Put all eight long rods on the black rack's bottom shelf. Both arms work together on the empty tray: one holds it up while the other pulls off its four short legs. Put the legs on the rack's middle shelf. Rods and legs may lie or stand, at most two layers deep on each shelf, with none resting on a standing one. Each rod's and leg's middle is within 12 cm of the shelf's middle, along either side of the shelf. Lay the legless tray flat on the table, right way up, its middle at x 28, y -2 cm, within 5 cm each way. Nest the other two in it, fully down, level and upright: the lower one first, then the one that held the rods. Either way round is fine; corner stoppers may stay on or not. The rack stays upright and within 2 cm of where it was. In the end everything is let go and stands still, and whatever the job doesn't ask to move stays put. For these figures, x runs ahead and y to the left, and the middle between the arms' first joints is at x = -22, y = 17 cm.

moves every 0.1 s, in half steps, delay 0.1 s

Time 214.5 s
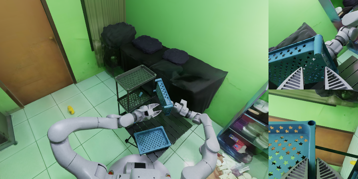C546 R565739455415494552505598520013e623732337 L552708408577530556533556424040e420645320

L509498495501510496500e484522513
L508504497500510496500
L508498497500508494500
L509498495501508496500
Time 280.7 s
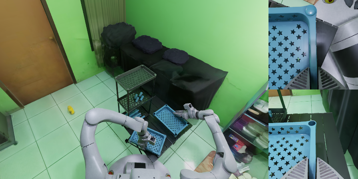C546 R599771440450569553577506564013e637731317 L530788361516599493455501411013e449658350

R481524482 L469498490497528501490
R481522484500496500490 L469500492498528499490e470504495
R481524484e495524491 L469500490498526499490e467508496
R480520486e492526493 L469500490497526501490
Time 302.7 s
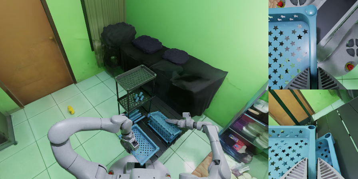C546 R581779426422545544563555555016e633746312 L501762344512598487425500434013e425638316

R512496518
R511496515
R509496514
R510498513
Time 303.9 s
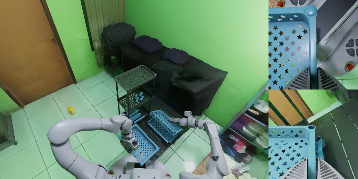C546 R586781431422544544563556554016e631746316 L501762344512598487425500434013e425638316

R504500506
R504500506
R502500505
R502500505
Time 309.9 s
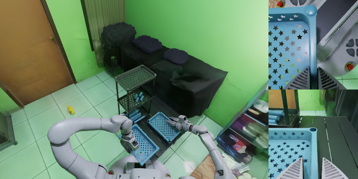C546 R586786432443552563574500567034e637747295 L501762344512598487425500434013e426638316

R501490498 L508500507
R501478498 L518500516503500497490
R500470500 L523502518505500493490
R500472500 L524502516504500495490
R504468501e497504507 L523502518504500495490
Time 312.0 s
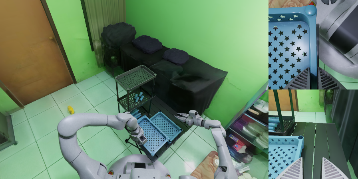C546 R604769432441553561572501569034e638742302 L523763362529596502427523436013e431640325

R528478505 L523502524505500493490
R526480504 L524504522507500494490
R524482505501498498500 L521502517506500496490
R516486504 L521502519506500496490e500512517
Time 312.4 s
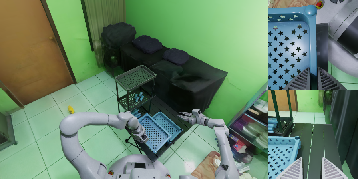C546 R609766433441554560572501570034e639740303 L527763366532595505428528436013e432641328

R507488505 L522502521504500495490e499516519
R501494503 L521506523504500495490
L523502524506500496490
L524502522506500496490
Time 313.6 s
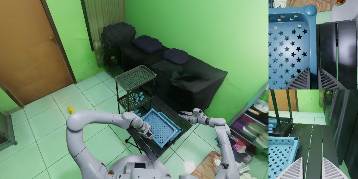C546 R610764433441553561571500570034e639739304 L541763378542590514432541440013e436645335

L521504523504500495490
L522502520504500495490
L523502518506500496490
L524500520507500494490
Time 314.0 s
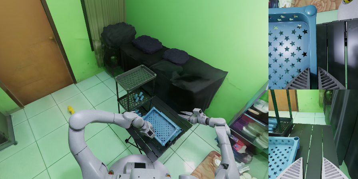C546 R610764433441553560571500570034e639739304 L545764382545588516433545441013e437647338

L523502524507500494490
L523502524504500495490
L524502522504500495490
L524500520507502494490
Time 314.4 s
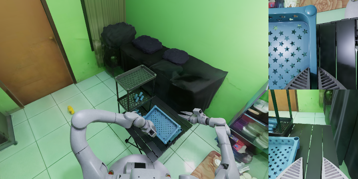C546 R610764433441553560571500570034e639739304 L550764386548586519435549442013e439649340

L525502518507502494490
L523502518504500495490
L523502518504500495490e504518517
L522500520506500496490e502520518
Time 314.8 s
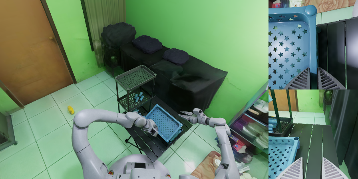C546 R610764433441553560571500570034e639739304 L554764389551583522437553444013e440650342

L518504520504500495490
L516504519
L516502515503500497490
L517500511
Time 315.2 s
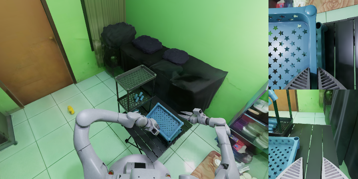C546 R610764433441553560571500570034e639739304 L557764392553581524438556445013e441653345

L515500512503500497490
L514500514503500497490
L512502513503500497490
L511500511
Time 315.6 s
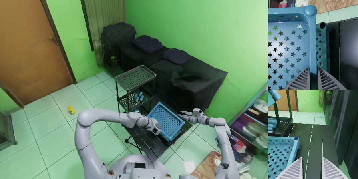C546 R610764433441553560571500570034e639739304 L560764394555580525439558446013e442654346

L509500510503500497490
L509498510
L508500507
L508500507503500499490
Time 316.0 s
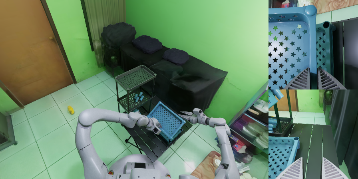C546 R610764433441553560571500570034e639739304 L561764396556579526440560446013e443655347

L508500507
L504500506
L503500508
L505502509
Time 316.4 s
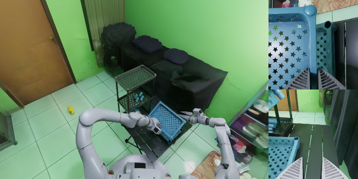C546 R610764433441553560571500570034e639739304 L562764396556579526440560447013e444655347

L508502507503502499490
L509502506
L507502505
L506504507
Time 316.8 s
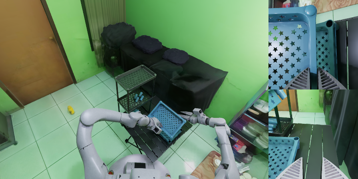C546 R610764433441553560571500570034e639739304 L563765397556578527440561447013e445656348

L506504507
L507504505
L506502502
hold
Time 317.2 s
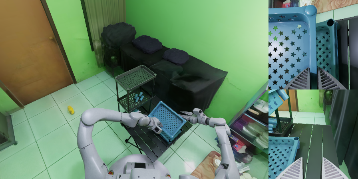C546 R610764433441553560571500570034e639739304 L564766398556578526440561447013e445656349

hold
hold
L500508500
L496516499503500499490
L493524495
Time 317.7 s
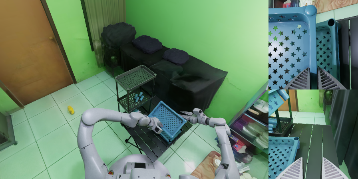C546 R610764433441553560571500570034e639739304 L565767398557578527441562448013e446657349

L493522495
L494520498
L494518498
L493516497
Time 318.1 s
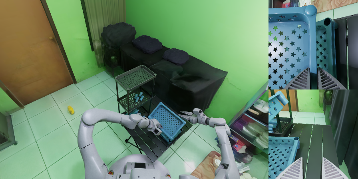C546 R610764433441553560571500570034e639739304 L564770398557577527441562448013e446659350

L494516498
L494514498
L494512500
L494512498e491512505
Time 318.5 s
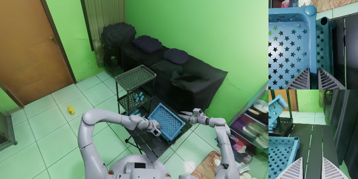C546 R610764433441553560571500570034e639739304 L563773397557577527441562448013e445660351

L494512498e491514505
L494514498
L494512498500498500490
L494510500
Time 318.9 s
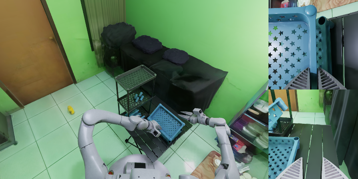C546 R610764433441553560571500570034e639739304 L563774397557577528441562449013e445662352

L494512500
L494510500
L494512498
L494512498
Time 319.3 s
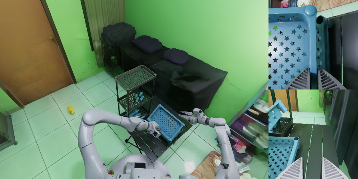C546 R610764433441553560571500570034e639739304 L563776396557577528441562448013e445662352

L494510500
L496506500
L496502500
L497502501
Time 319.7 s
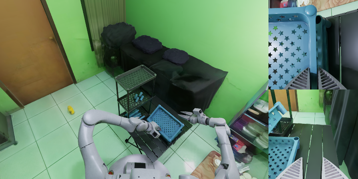C546 R610764433441553560571500570034e639739304 L562777396557577528441562448013e445663353

L497502501
L497502503
L497502503
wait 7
L498506499
L496510499
L497508497
L500506496
L501506498
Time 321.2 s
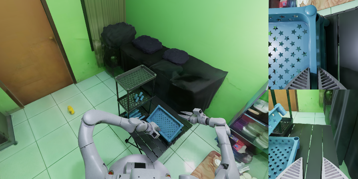C546 R610764433441553560571500570034e639739304 L562779396557577528441562448013e445664353

L501508498
L501508496
L500506496
L498506495
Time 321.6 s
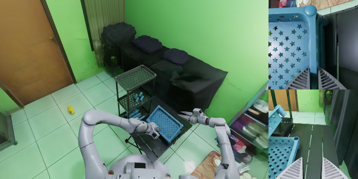C546 R610764433441553560571500570034e639739304 L561780396557577528441562448013e445664353

L498506493
L498504495
L499504497493502506490
L501504498489502511490
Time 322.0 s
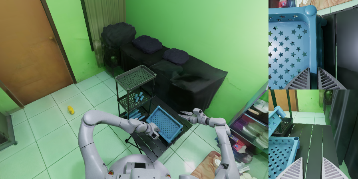C546 R610764433441553560571500570034e639739304 L560781396556579527440561448013e446664354

L505500498485500516490
L506500496482500519490
L506500496479500520490
L506500496479500520490
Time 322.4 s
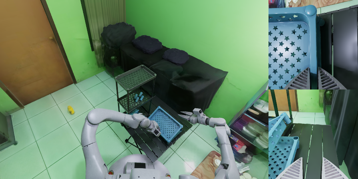C546 R610764433441553560571500570034e639739304 L561782396547586519434548442013e452663354

L508500497481500521490
L509502495481502521490
L509502493479502520490e561518509
L510502491480502518490e561524509
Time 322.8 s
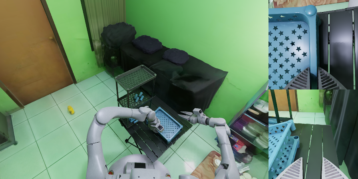C546 R610764433441553560571500570034e639739304 L561781397531595506428528436013e465663355

L507506492483500517490
L509504493486502514490
L511500489486502514490
L509500488484502513490
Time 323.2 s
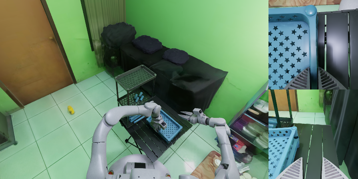C546 R610764433441553560571500570034e639739304 L560782398522598497426515434013e475667356

L511502489488502508490
L513504490494502504490
L510502491497502503523e529496488
L506500491497502501523e522492487
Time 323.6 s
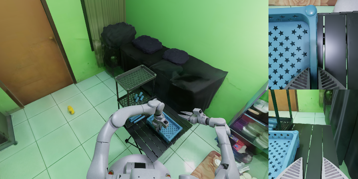C546 R610764433441553560571500570034e639739304 L561782398516598492426506434015e483670355

L504498491498502499519
L508496490
L506498490
L506498491
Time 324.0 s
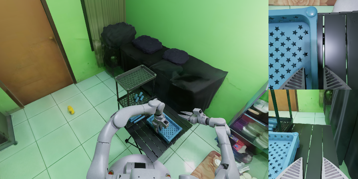C546 R610764433441553560571500570034e639739304 L561783398515598492425506434033e485670354

L506498491
L505498493
L506498491
L506498491
L506498491
L506498491
L506498491
L502498494
L501498496
hold
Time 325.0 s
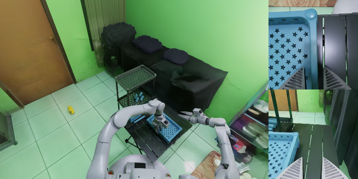C546 R610764433441553560571500570034e639739304 L562783397516598491425506434033e485669354

hold
L501488498
L499476497
L499468497
L498468499
L498472499
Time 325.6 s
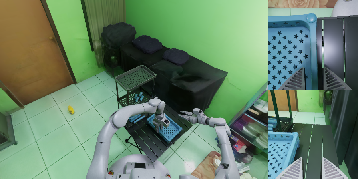C546 R610764433441553560571500570034e639739304 L562777396516598491425506434033e485667352

L494474498e504476484
L490472494e500470483
L490470494
L488472491
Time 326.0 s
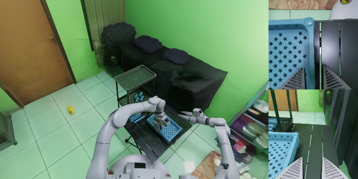C546 R610764433441553560571500570034e639739304 L561772394516598490425506434033e484663350

L484474492
L486474492
L486474492e491470484
L486474492e495470481
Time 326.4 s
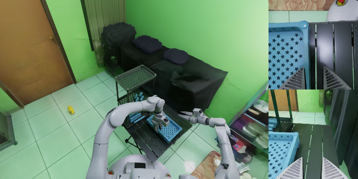C546 R610764433441553560571500570034e639739304 L558769392516598490425505434033e481658349

L486470492
L488476493
L493486497
L497494501
